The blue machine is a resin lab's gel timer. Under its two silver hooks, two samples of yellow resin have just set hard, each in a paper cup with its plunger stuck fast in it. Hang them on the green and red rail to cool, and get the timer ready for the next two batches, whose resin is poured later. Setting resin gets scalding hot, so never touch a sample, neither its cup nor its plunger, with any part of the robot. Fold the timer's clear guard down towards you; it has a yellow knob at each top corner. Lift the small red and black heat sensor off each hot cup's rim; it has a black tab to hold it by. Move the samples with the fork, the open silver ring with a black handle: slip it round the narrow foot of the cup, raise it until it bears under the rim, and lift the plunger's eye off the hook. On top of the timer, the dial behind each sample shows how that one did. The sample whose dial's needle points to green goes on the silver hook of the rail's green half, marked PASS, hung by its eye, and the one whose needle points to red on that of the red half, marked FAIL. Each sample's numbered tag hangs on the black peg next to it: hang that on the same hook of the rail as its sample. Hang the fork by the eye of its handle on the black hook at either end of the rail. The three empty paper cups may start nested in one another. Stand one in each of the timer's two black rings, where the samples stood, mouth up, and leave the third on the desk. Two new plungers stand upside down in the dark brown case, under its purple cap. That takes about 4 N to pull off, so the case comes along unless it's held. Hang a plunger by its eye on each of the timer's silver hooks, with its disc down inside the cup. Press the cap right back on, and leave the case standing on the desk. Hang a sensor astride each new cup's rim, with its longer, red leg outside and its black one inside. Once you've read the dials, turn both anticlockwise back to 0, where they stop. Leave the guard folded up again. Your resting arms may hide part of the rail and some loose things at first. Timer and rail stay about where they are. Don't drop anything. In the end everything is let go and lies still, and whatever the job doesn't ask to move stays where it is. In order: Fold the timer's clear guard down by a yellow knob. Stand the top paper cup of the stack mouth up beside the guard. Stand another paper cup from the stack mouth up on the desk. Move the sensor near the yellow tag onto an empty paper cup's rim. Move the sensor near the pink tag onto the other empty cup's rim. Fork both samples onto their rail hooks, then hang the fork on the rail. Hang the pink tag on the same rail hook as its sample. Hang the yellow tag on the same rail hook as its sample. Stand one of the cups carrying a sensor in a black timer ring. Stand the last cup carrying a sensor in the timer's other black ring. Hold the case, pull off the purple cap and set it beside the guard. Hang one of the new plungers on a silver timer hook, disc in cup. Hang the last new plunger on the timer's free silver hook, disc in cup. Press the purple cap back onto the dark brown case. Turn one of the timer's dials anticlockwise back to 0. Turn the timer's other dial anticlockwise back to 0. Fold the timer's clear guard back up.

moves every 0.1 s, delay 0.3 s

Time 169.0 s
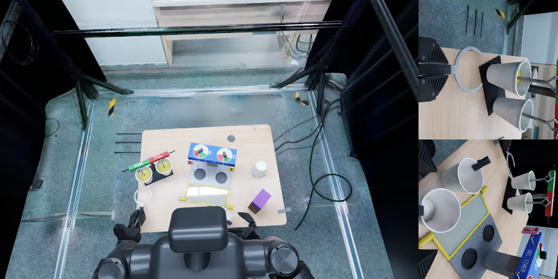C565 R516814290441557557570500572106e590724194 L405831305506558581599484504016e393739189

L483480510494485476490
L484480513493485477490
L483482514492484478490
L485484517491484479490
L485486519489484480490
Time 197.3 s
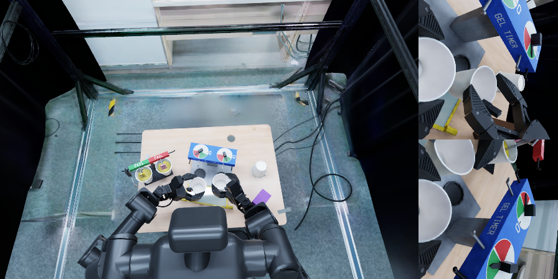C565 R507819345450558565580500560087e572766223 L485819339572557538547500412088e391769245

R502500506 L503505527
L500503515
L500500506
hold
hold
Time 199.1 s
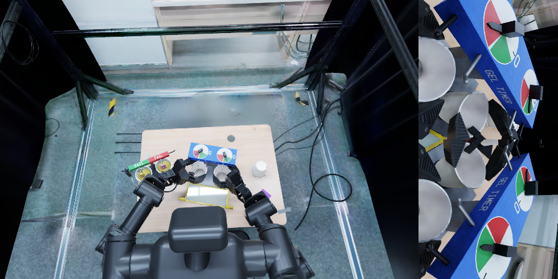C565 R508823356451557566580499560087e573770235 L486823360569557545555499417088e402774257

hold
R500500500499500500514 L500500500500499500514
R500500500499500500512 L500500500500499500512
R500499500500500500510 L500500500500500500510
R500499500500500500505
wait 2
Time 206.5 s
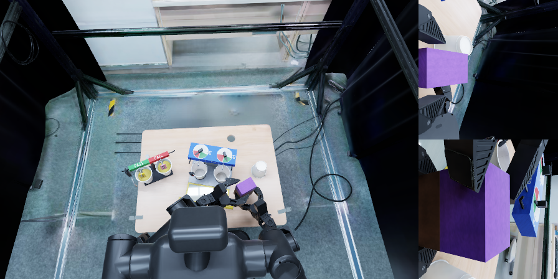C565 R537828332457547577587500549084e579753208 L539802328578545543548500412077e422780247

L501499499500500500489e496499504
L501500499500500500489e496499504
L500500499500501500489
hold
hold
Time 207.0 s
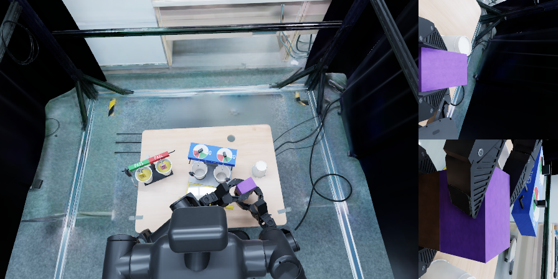C565 R538828332457547577587500549084e579753208 L541803329578545544548501412054e422780250

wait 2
L500494499
L500488499
L501476499
R502503500 L503466499
R504503500 L502455498e501498515
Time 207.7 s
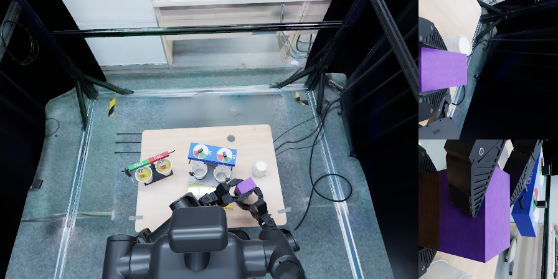C565 R537828332456546577587500549084e579753208 L540802329577546543548501412054e422780252

L497454499e501498518
R500498501 L473465488
R500498501 L453479475
R500498501 L445509464502502501490
R499498501 L451524460504504501490
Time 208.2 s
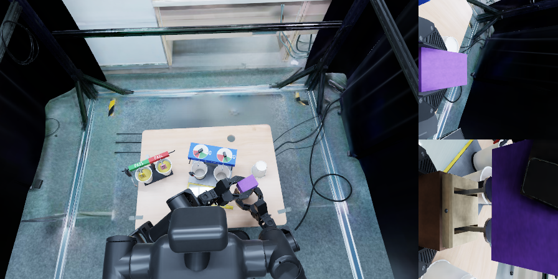C565 R538829332457547577587500549084e579753208 L539785327578545542547500412054e420778254

R499498501 L454541459503504503490
R499498501 L458544459501504503490
L464554465499503502490
L469561472498502501490
L475570479495501501490
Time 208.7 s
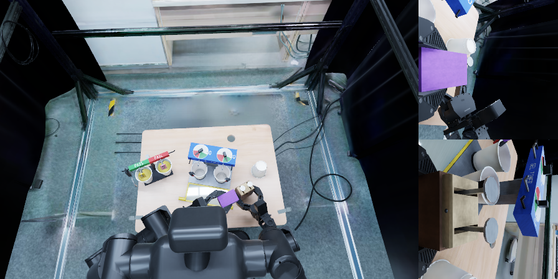C565 R538829332457547577587500549084e579753208 L515792309580543541542506410054e393770238

L481573484494500500490
R513501504500504500490 L489565490495500500490
R526503507500507500490 L494556493497500501490
R544506512500512500490 L497537499
R555507515500516500490 L498526499
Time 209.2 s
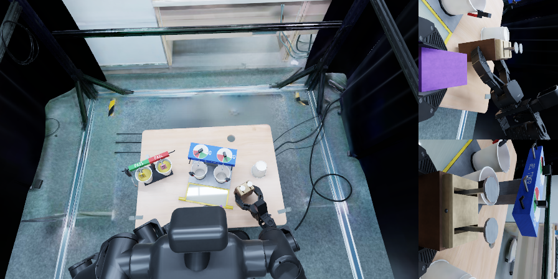C565 R538828332458547578588500548084e579754208 L503822298582544536539501408054e384763230

R552505514500515500490e501503504 L500512500
R543504512500512501490e504502506 L501505500
R524507507500506500490
R510509503
R502507501
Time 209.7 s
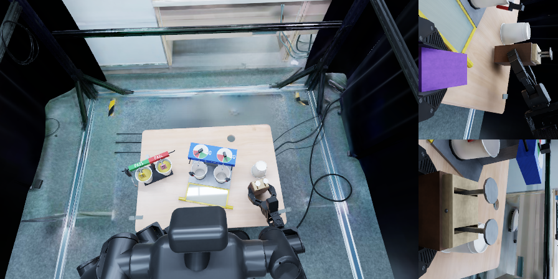C565 R560831338475547585596500528084e578755208 L502837297582546535540500408054e389766231

R500503500
hold
hold
hold
R499500500500500500523 L500500500500500500527
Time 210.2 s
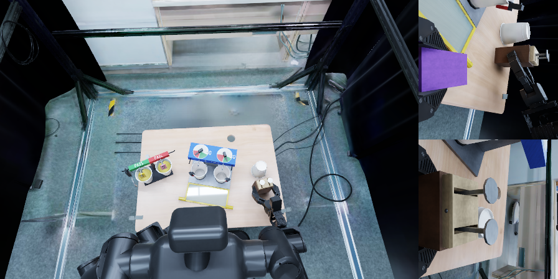C565 R564833339478547586597500525084e579756210 L502837297582546535539500408054e389767231

R499500500500500500522 L500500500500500500527
R499501500500500500519 L499500500500500500522
R500501499499500500510 L499500500500500500509
R500502499
hold
R501502499
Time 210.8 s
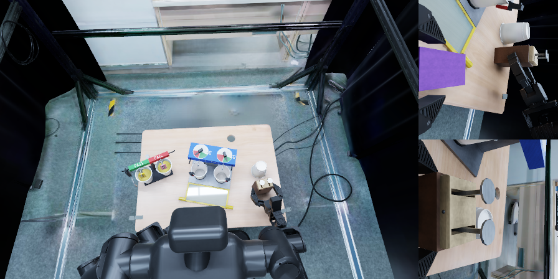C565 R564833340478547586597500525105e578756210 L502836297582545535539500408078e389767231

R501502499
R504493488 L496492498
R507484477 L492483497
R511475473502493502481 L489472496
R513470474504485505481 L487466495
R519475490505478505460 L490471495
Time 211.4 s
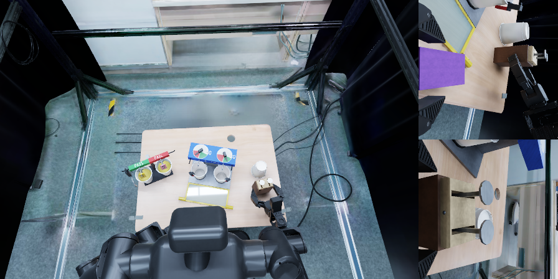C565 R564831337478547586597500525106e580754209 L501835296582546535539500408079e387765230

R518483503506474505465 L493479496
R520479511507473504463 L496489498
R519475511507473503477 L499496500
R520471509508473502484
R520469507508473501492
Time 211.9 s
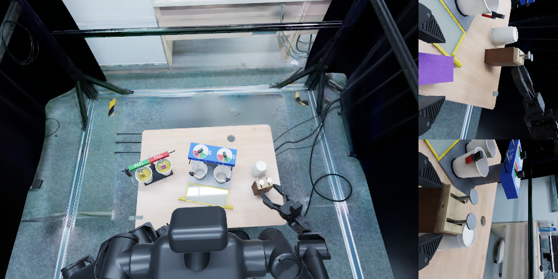C565 R569816330440534572578507562060e593746214 L496822294582545535539500408079e378758229

R517475506506479500500
R513481507504486499500
R506491504502493500500
R503497503
hold
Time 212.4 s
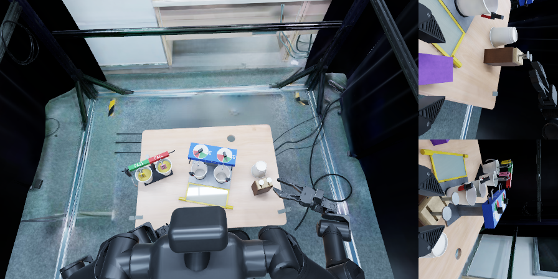C565 R576804332415526546548501588045e603748232 L496822294582546535539500408079e378757229

hold
hold
R500501502500494500500
R500502504500488500500
R498502512501487499500
R493502514501487500500
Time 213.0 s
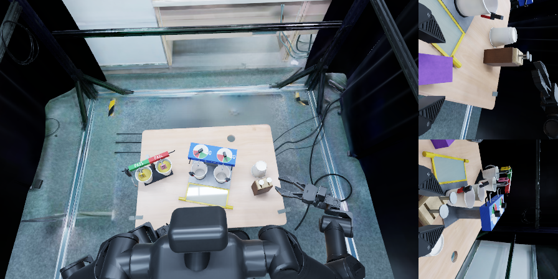C565 R577803332412526541542500591045e603748238 L496822294582546535539500408079e378757229

R486504512500492500500
R482504512e501499510
R481505505e503497502
R482505502
R489504500500499500469
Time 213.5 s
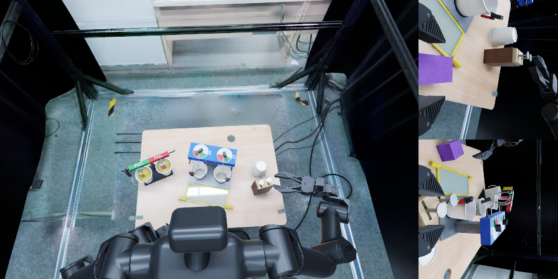C565 R573805336406526525525500597045e602753252 L496822294582546535539500408079e378757229

R495502499500499500469
R499501499500500500476
R500500500500500500489
R500500500500500500489
R500500500500500500489
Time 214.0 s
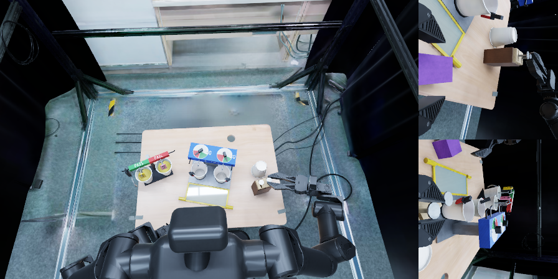C565 R568806337406525524524500597025e602752252 L496822294582546535539500408079e378757229

R500491500
R500481500
R501467499
R500459498
R500453497
R500452496
R500452497 L500488505501499495494
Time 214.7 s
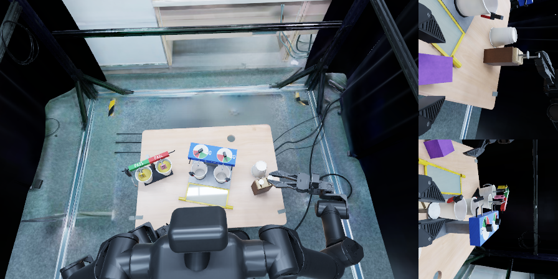C565 R568796338406525525525500597025e607746248 L496822294582546535539500408079e378757229

R499453497 L500477510502497491494
R497452505500502508490 L499463517504495486482
R495451513501505518490 L499452521505493482484
R490466512498505524490 L498447523505492479478
R484477508494505526490 L499445523505492478485
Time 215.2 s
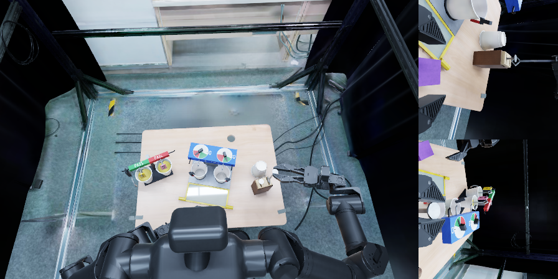C565 R568771339406523525526500597025e615731241 L497814297585536538542498409074e378757228

R479490502489503526490 L498445522504492478484
R477495498487502526490 L497444521504492478490
R476500496486501525490e484523489 L496444519503492477491
R475503494485501525490e483523487 L496444519503491476494e530517487
R474503494485501525490 L496446517502491477500e533517486
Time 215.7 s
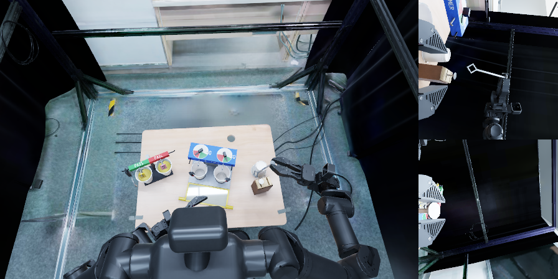C565 R561757343407485533529523593025e612737239 L497785308585498552552487415048e383760225

R474504492484500524490 L495447517501492477500
R474504493484499524490 L496459512502494483500
R475504493485499525490 L498470508502496488500
R475504494485499525490 L499486504501498494500
R475502496485499525490 L500495501
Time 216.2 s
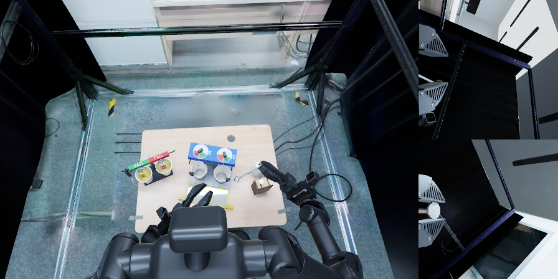C565 R550759340421457543513558581025e604746233 L495757317568464563555468423041e396768220

R476500497485499525490
R477500497486499526490e472518485
R478499498486499526490e470518485
R478498500486499526490
R479497500487499526490
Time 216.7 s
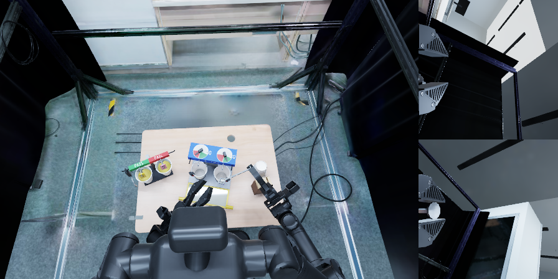C565 R538760339444440557482577562025e594754227 L494752318564458565554465424041e401770220

R479497501487499526490
R482496501490499520490
R486496500493499515490
R494498500496500508490
R497499499499500503490
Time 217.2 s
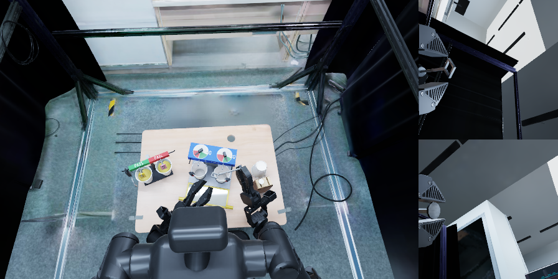C565 R528759339473437573444572541025e580761220 L494752318564458565554465424041e401770220

hold
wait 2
L510498508
L520495516501501500500
L525490523502501500500
L527488526
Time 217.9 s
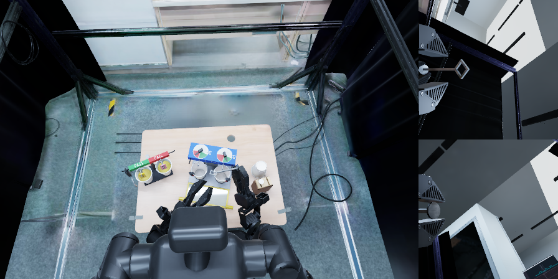C565 R526759339477438575439569539025e577762219 L495752319564458565554465424041e402770221

L522487522
L516489516
L508494508501500500460
L503498503501500500460
L500501501500500500470
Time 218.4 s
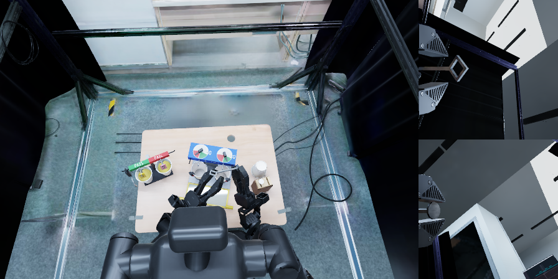C565 R526759339477438575439569539025e577762219 L507747329565457563553466422041e410776229

L500500500500500500489
L500500500500500500495
L500500500500500500495
R500501500500500500525 L500500500500500500495
R500501500500500500525
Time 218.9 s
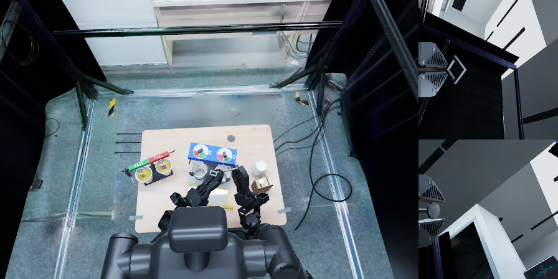C565 R526759339478438575439569539026e577762219 L508746331565457563553467422006e412777231

R500500500500500500521
R500499500500500500509
hold
hold
hold
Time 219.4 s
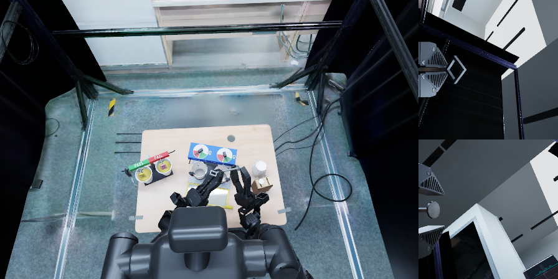C565 R526759339477438575439569539049e577762219 L508746331565457563553467422006e412777231

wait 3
R509511493500500499500
R517521487501500498500
R524528487505499486500
R527526490510498476500
R528520496513498472500 L502510502497498506495
R523513500513497471500 L504519504495495511495e489496496
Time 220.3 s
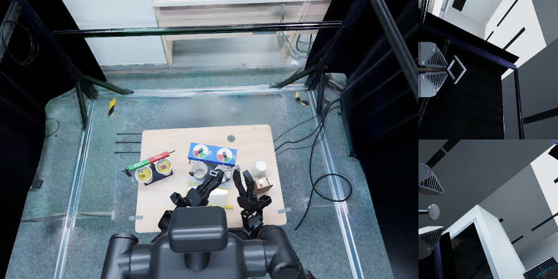C565 R531765335473437572444571541049e581760220 L508746331565457563553467422006e412777230

R521510501513497471500 L504531505492492517495
R522510501514498472500e520489514 L506539506490491521495
R521512501514498472496e516491514 L505541506490490523495
R522513502514498472500 L504540508490490523495
R522514501515497473500 L503541510489492523495
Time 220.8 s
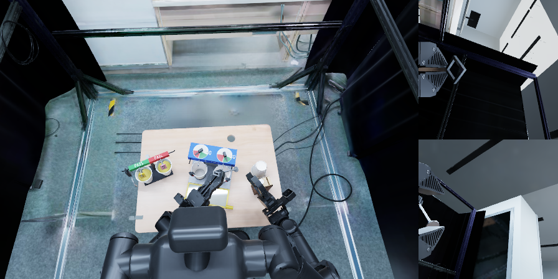C565 R541772333442442557477579556049e593755227 L510757333565476572566472430006e409776229

R521516501515497473500 L501541512489492523495
R520519502515497473500 L499540515490493523495
R520520501515496473500 L499541517490494523495
R520522501516496474500 L499538515495496515495
R520522502516496474500 L501534511500498507495
